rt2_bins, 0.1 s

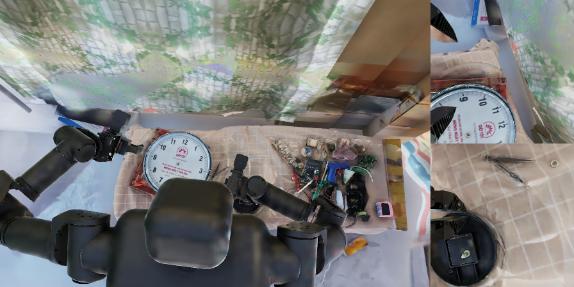R 251 -113 24, 0 0 -100, -24 -97 0, 6. L 405 297 175, 38 -15 -91, -36 -93 1, 94. Camera 2 -45 1420, 32 1 -95, 6 -100 1

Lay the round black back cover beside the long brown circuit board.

0 129 129 129 128 127 128 255 128 128 128 128 128 128 0
